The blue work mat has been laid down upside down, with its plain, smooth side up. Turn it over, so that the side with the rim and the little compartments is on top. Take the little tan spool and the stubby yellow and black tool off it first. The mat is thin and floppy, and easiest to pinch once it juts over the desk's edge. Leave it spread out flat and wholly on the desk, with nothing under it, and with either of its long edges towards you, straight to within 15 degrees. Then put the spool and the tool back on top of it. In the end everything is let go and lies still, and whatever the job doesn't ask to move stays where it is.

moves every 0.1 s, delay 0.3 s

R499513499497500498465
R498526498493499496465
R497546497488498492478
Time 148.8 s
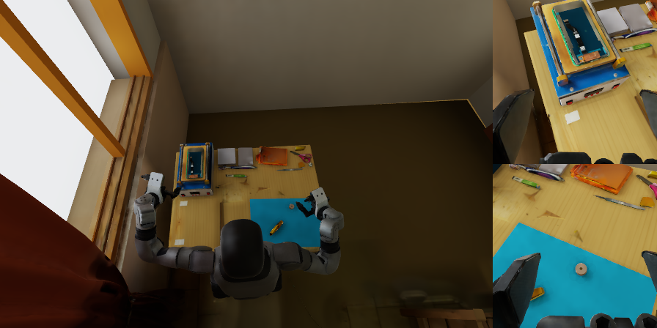C561 R560753346462561569589505545081e571746282 L425737354526563573595496469082e418728290

R496559497485497489495
R495561497485497489500
R496554497486497490500
R496540498490498492500
R497528499493498494500
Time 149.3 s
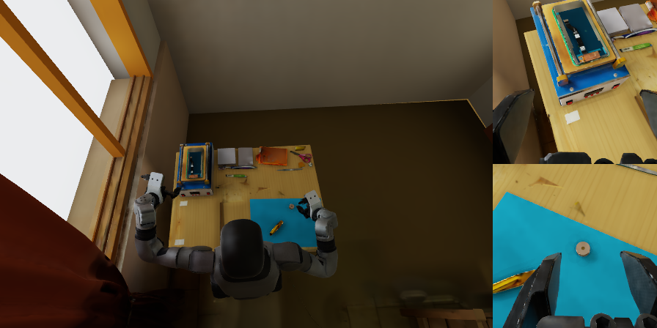C561 R558769345466574559589504546047e570748280 L425737354526563573595496469082e418728290

R498514500497499497500
R500505501
hold
R500498502
R500498502
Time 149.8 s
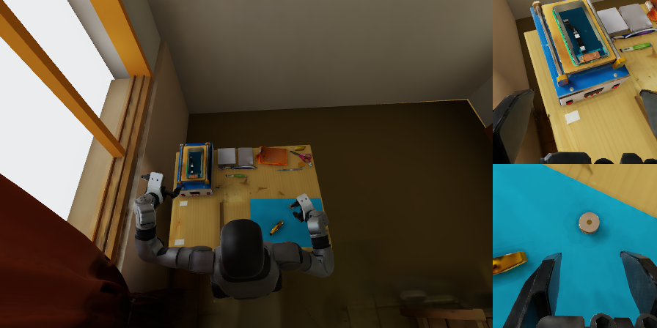C561 R557784343473584547588502548047e568750281 L425737354526563573595496469082e418728290

R499498502
R499498502
R499498502
R500499501
hold
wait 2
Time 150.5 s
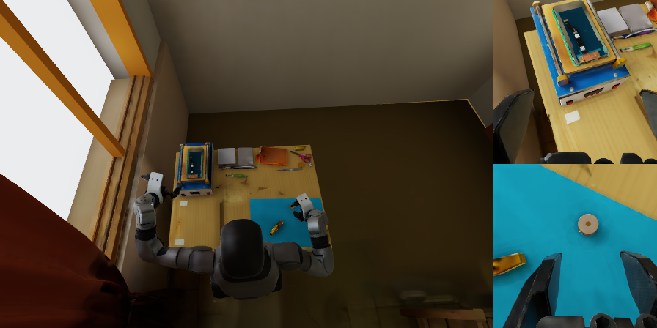C561 R557784344473583548588501548047e568750281 L425737354526563573595496469082e418728290

R498509506
R495517512
R493524515
R493527515
R494524512
R496519509
R497514506
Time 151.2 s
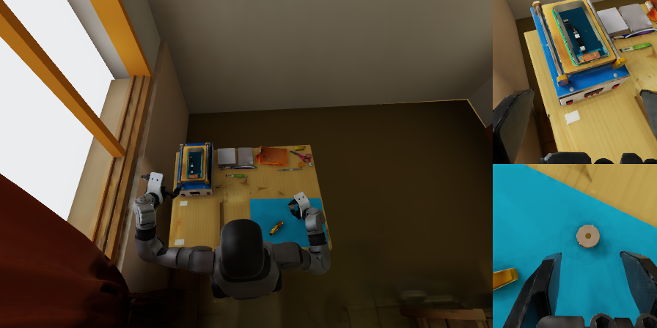C561 R555789348473583549588501548047e566752284 L425737354526563573595496469082e418728290

R497512506
R497507504
R499503502
hold
hold
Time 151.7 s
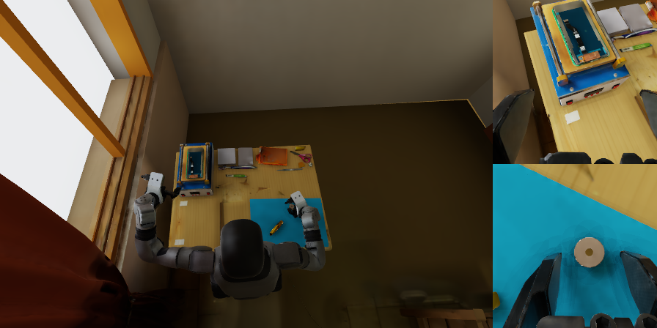C561 R554796352473583548588501548047e564755287 L425737354526563573595496469082e418728290

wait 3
R499500500500499500464
R499500500500500500464
R499500500500500500477
R500500500500500500489
R500500500500500500489
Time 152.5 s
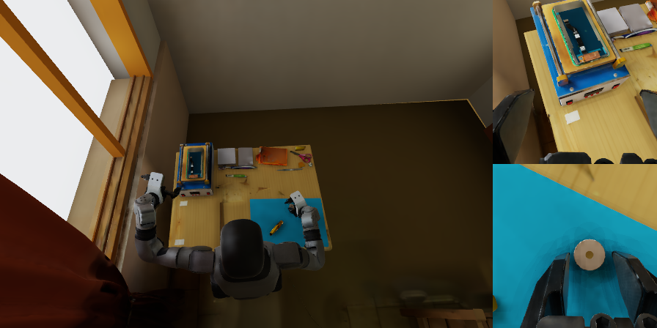C561 R553796352473583548588501548028e563755288 L425737354526563573595496469082e418728290

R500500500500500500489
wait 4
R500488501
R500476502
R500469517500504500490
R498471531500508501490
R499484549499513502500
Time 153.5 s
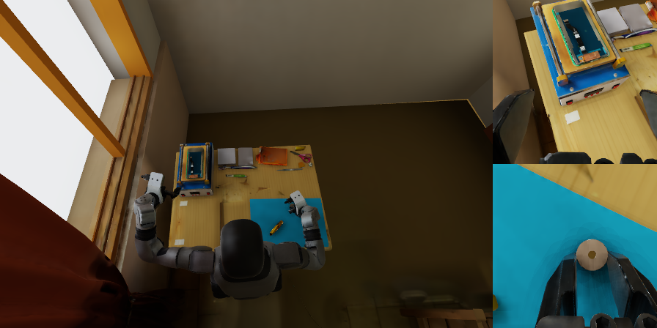C561 R554794352474584548588500548022e563754290 L425737354526563573595496469082e418728290

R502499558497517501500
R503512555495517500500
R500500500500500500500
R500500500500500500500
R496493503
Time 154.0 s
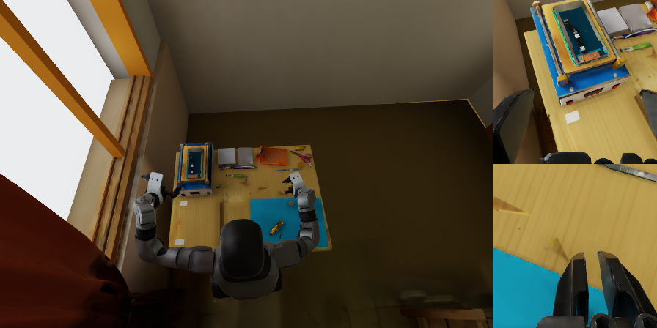C561 R551783373479581554594501535010e560751306 L425737354526563573595496469082e418728290

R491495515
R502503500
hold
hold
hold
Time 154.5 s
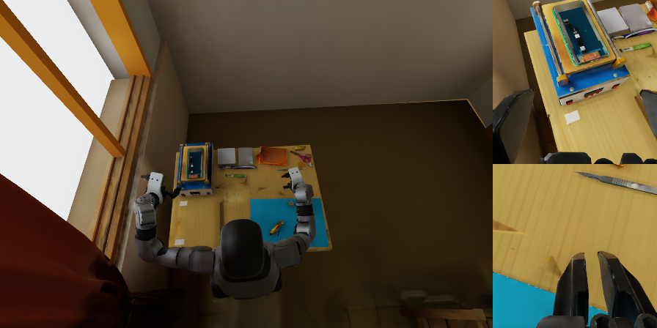C561 R551784376480581555595502533010e557750311 L425737354526563573595496469082e418728290

hold
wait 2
R501500489499501499536
R503500477497502499536
R506499459495504498523
R507497450494506498505
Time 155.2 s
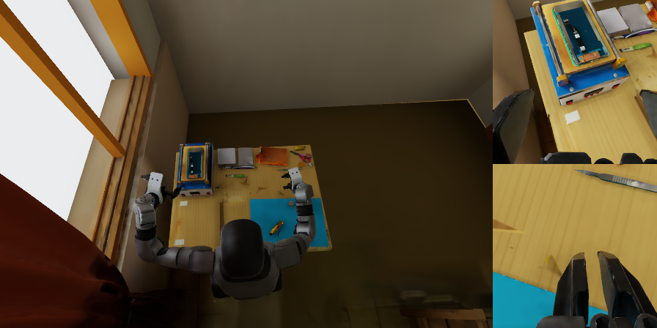C561 R551784375480582554595501533017e557750310 L425737354526563573595496469082e418728290

R507498450496504499500
R502495471497503500500
R502494475497503499500e525482480
R499496477496504500500e524480484
R492498473495502503500
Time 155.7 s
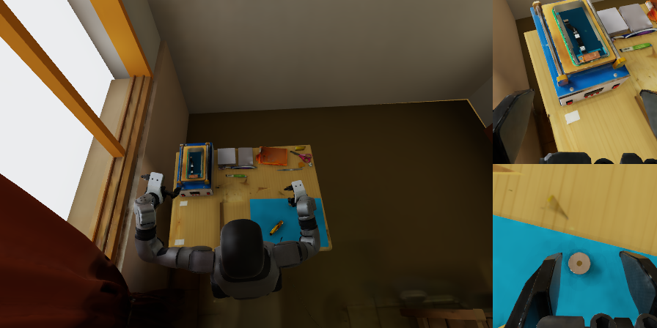C561 R555785358487586548596500527046e561753299 L425737354526563573595496469082e418728290

R489498483498500505500
R494498495500500503500
R499498498
hold
hold
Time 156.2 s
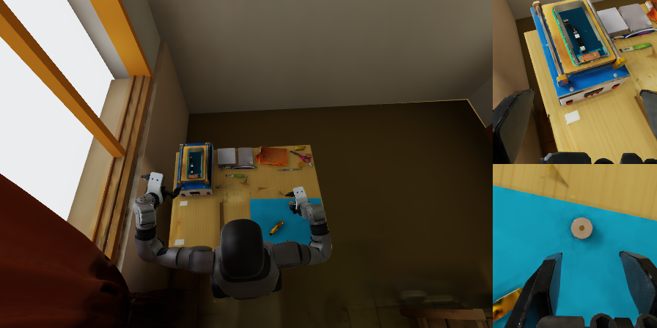C561 R556785350490589545597499524046e568749293 L425737354526563573595496469082e418728290

hold
hold
hold
hold
hold
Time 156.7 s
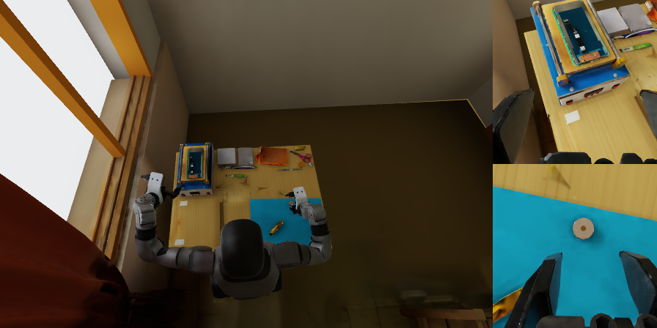C561 R556784349490588546597499523046e568749293 L425737354526563573595496469082e418728290

hold
R498509505
R496517511
R496524515
R496526517
R497522514e499499508
R498518511e500498507
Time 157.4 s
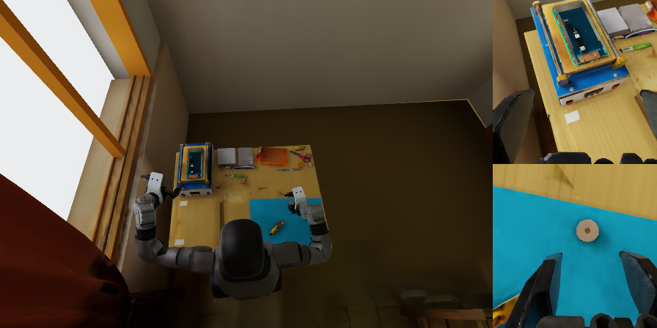C561 R554788351489589545597500524046e568749293 L425737354526563573595496469082e418728290

R499513508
R496512507
R498507506
R500503504
R501501503
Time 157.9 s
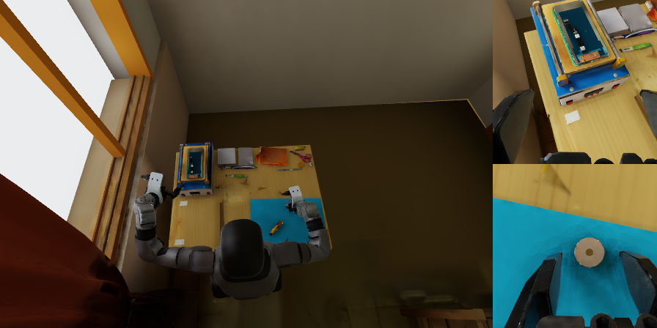C561 R553796355489589545597500523046e567748296 L425737354526563573595496469082e418728290

R501500502
R501500502
R500500502
hold
hold
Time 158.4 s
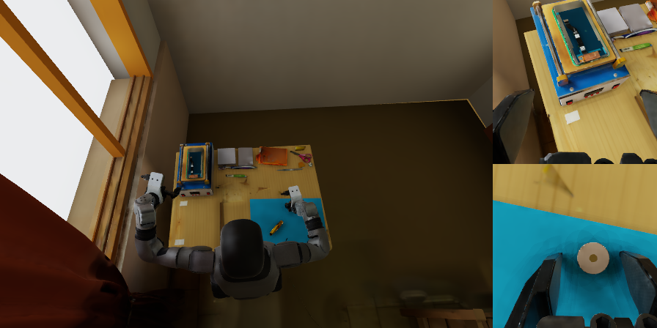C561 R553797356489589545597501523046e567749297 L425737354526563573595496469082e418728290

hold
hold
R500501500500500500465
R500500500500500500465
R503500500500501499478
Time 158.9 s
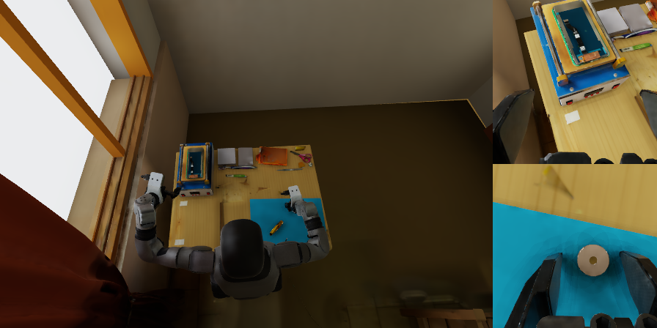C561 R553797356489589545597500524046e567749297 L425737354526563573595496469082e418728290

R503500499499501499489
R503500499499501499489
R502500499499500500489
hold
hold
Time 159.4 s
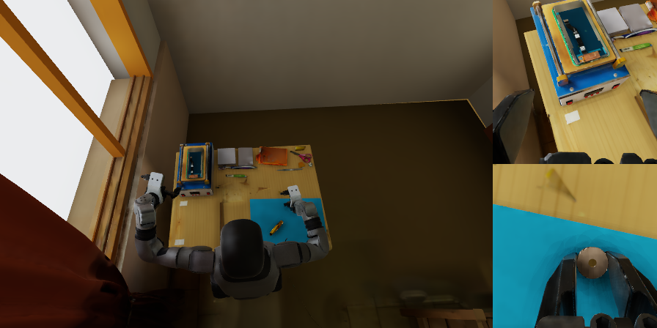C561 R552797357489588546597500523022e567749297 L425737354526563573595496469082e418728290

hold
hold
R499489500
R499477500
R496469514501504501490
R493468529502507501490
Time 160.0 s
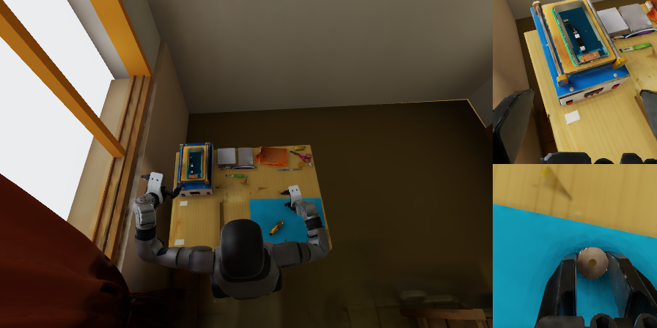C561 R553797357490589545597500523022e566749298 L425737354526563573595496469082e418728290

R491481547500513502490
R493494556498517501490e473484553
R496508551498517500490e474481545
R500518540497515499490
R499523525499509499490
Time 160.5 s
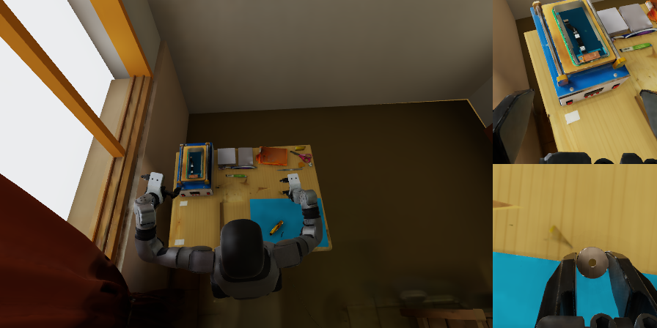C561 R550785369493588548599500514022e561747309 L425737354526563573595496469082e418728290

R501524514500505499490
R501521506
R499515506
R497511506
R497508505
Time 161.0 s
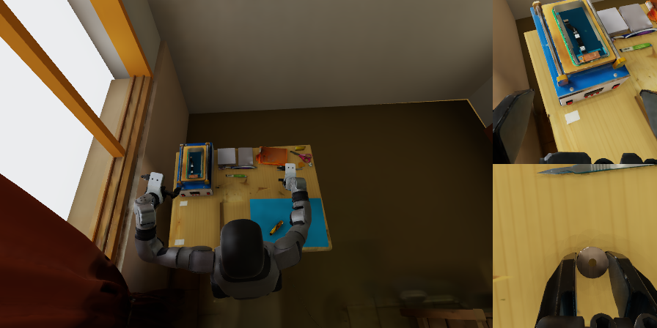C561 R550793382502589545600500496022e552742321 L425737354526563573595496469082e418728290

R496503505
R496501503
R496501502
R496501501
R495501501
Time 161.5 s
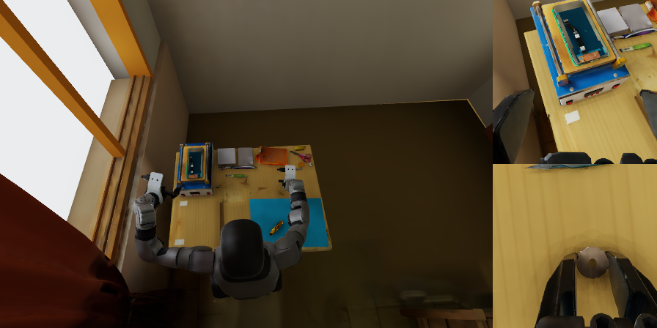C561 R550797383502588547600500495022e550742322 L425737354526563573595496469082e418728290

R495501500
R496501500
R496501500
R496501500
R497501500
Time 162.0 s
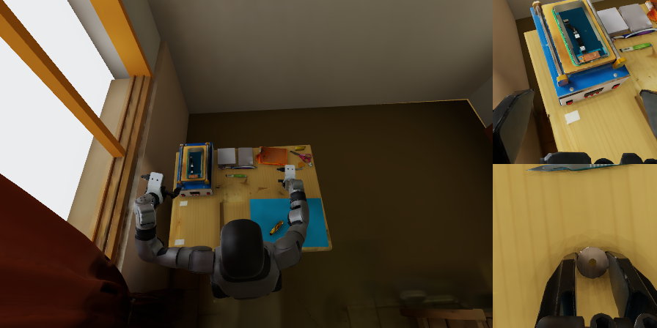C561 R550797384503588547600500495022e550742322 L425737354526563573595496469082e418728290

R497501500
R497501499
R498501499
R498500499
hold
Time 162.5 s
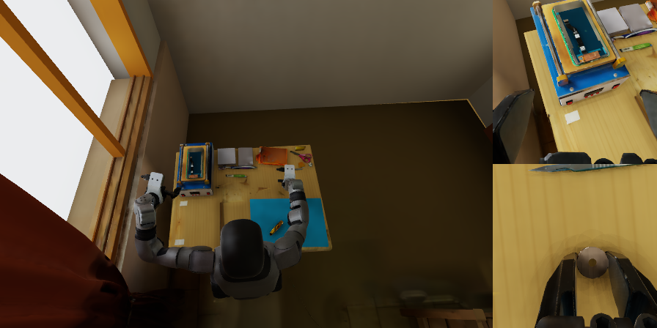C561 R550797384502588547600499496022e550742322 L425737354526563573595496469082e418728290

hold
hold
hold
R501500500500500500519
R501500500500500500519
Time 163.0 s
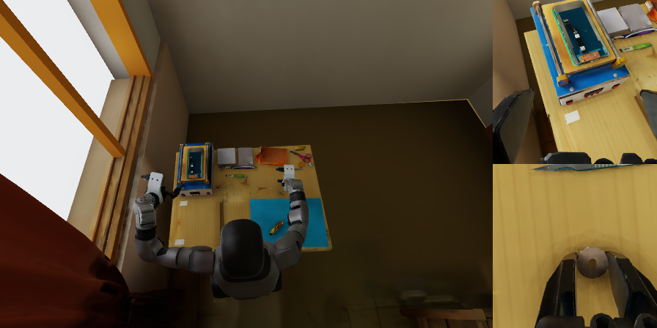C561 R549797384502588547600499496022e550742322 L425737354526563573595496469082e418728290

R500501500499500500513
hold
hold
hold
hold
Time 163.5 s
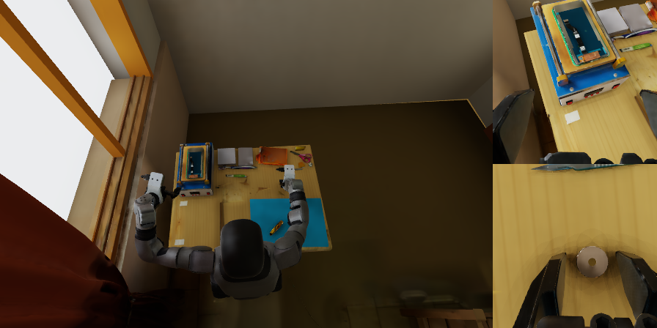C561 R549797384502588547600500496039e550742322 L425737354526563573595496469082e418728290

R500488497
R499475495
R497464490501492500500
R497457490503485500500
R496468483503473499500
R489481479502464500500
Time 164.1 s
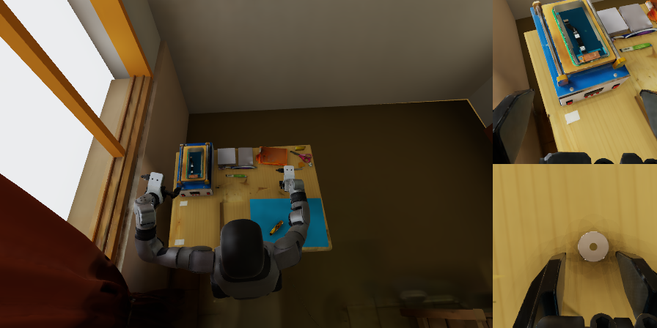C561 R549795380501590543600499498039e552742321 L425737354526563573595496469082e418728290

R488491475502459499500
R489493476503458498500
R488494476502457498500
R487494476502457499500
R489494475502457499500
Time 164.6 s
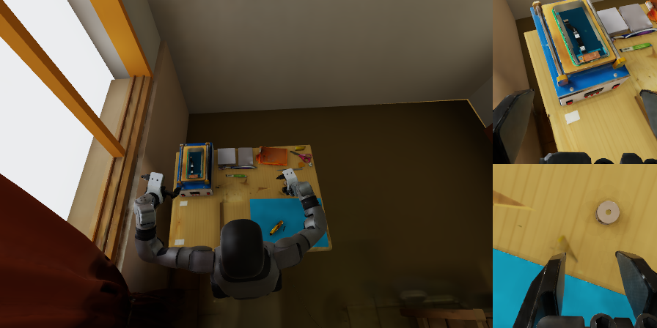C561 R547786370483590539591499541039e565737313 L425737354526563573595496469082e418728290

R492493475503457499500
R493493476503457498500
R493494475503457499500
R495493475503458498500
R495493474503457498500
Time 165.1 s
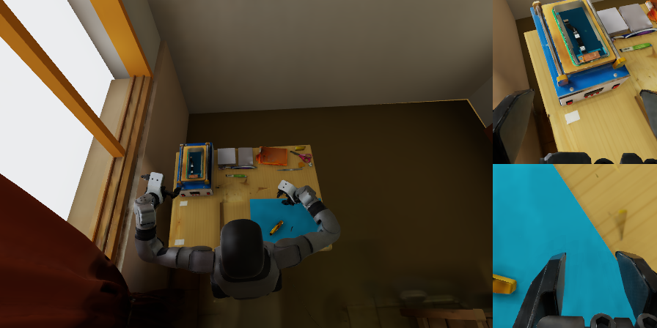C561 R543786356463591520548501588039e572729307 L425737354526563573595496469082e418728290

R497493475503457498500
R497494474503457498500
R499494476503459498500
R499494477503460498500e499503500
R499494480503465498500e499503501
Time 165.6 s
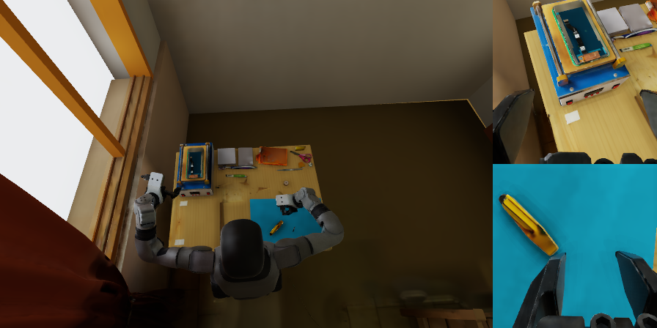C561 R539785342458591493486501599039e574727305 L425737354526563573595496469082e418728290

R499494485503469499500
R500494491503478499500
R500495494503484500500
R502496498503492500500
R502496502503496500500
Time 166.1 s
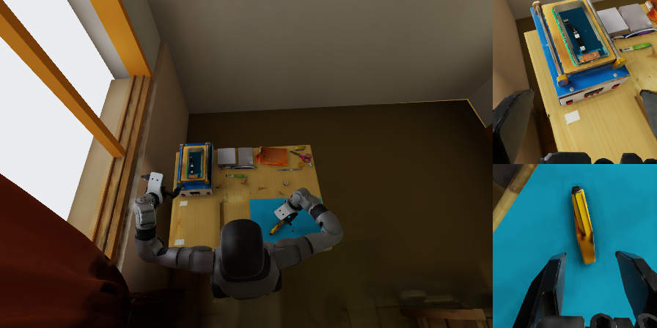C561 R538784331469591473437502578039e573728305 L425737354526563573595496469082e418728290

R503497505
R503497505
R502497505
R502496506
R502497505
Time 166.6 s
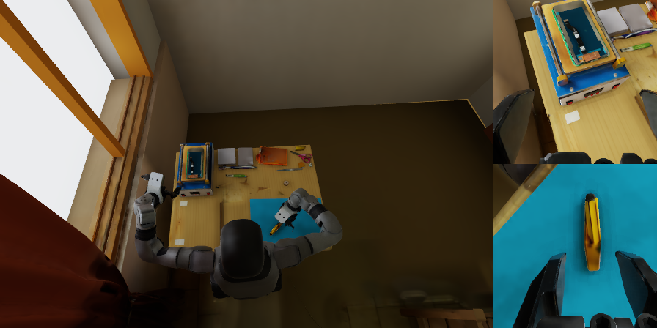C561 R538784329471591470429501571039e573728306 L425737354526563573595496469082e418728290

R502498504
R501499502
hold
hold
hold
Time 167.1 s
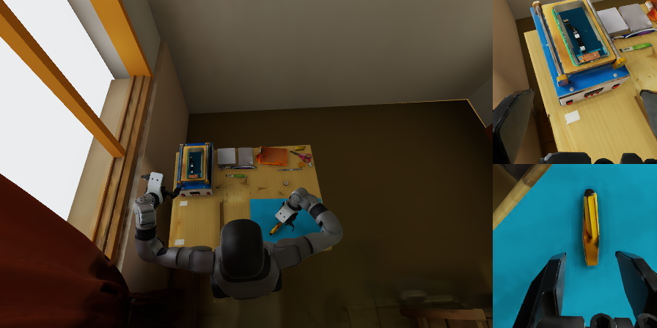C561 R538783330472592471429500571039e573728306 L425737354526563573595496469082e418728290

R496509499
R493519497
R490527494
R491529493
R494524494
R495519495
R497515495
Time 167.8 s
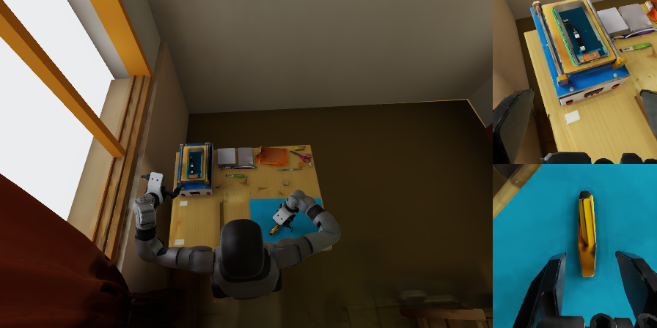C561 R535789329471592472429499571039e572731306 L425737354526563573595496469082e418728290

R496513494
R498509495
R499505496
R499503497
R499502496
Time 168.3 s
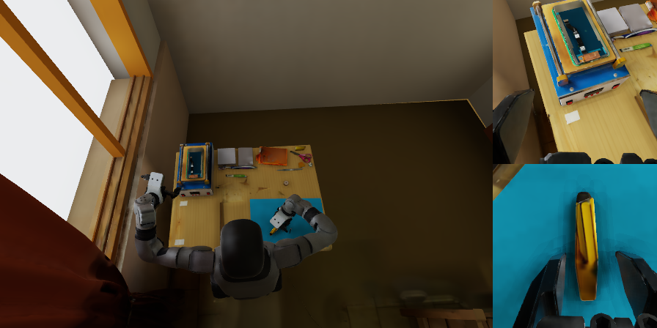C561 R533796328472592472429500571039e571735306 L425737354526563573595496469082e418728290

R499502496
R499502497
R499501498
R499501498
hold
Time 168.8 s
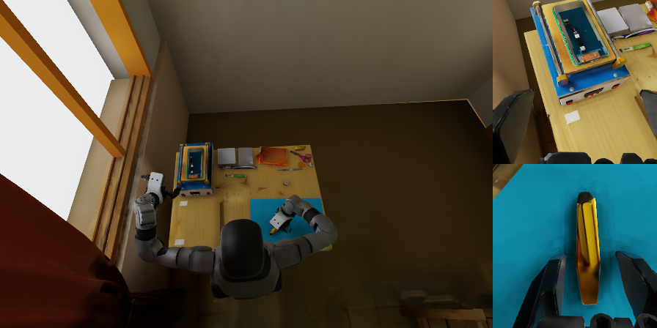C561 R533796327472592472430500571039e570735306 L425737354526563573595496469082e418728290

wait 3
R500500500500500500468
R500500500500500500468
R500500500500500500481
R500500500500500500492
R500500500500500500492
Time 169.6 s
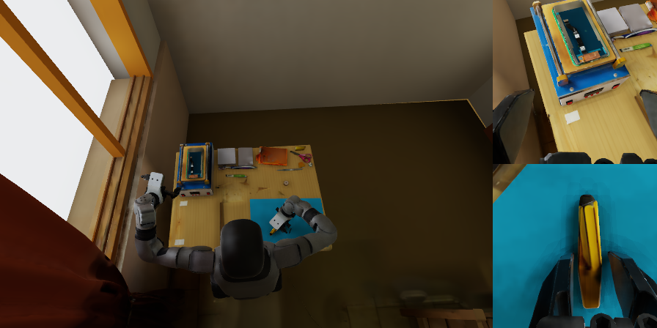C561 R533797327472592472429500571022e570735306 L425737354526563573595496469082e418728290

R500500500500500500492
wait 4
R500488500
R499477500
R484470503500503501490
R469469507500507501490
R449480510500512501490
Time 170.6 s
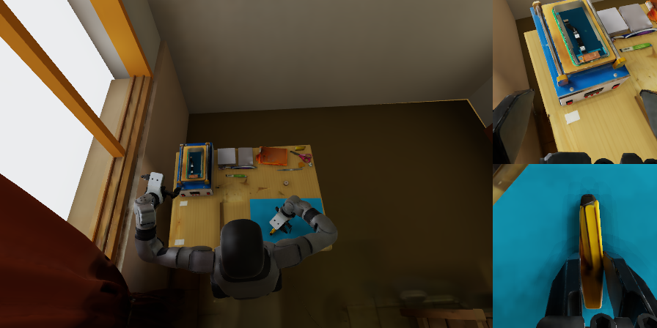C561 R534795327473592472429501571017e570735307 L425737354526563573595496469082e418728290

R437490511499516501490
R433497512499519500490
R435500513499520498490
R437500515500520497490
R436500515500520497490
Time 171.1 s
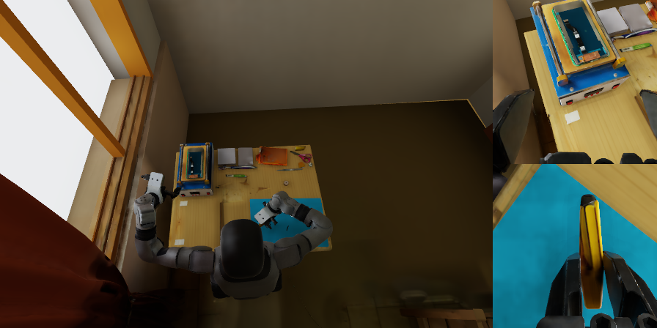C561 R514786329467591475438499579017e565736313 L425737354526563573595496469082e418728290

R439502517500521497490
R440503519501522497490
R449507517501518497490
R462513518501516496490
R478518514502510497490
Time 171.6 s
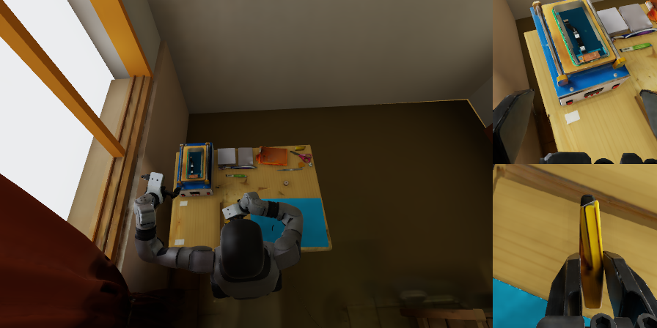C561 R482786333462591483461501592017e541744324 L425737354526563573595496469082e418728290

R488520510502506499490
R497519508502502500490
R497517504
R498513503
R497511501
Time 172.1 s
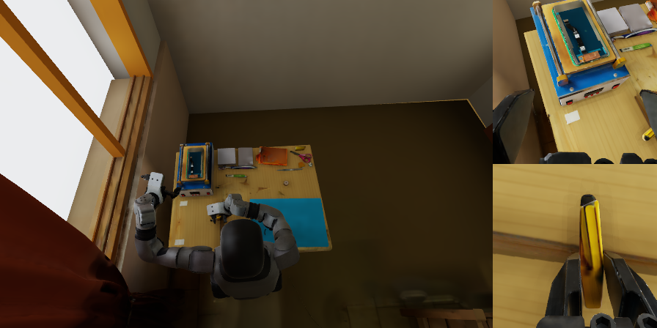C561 R469792337462592489478502598017e524746323 L425737354526563573595496469082e418728290

R498505501
R497501500
hold
hold
hold
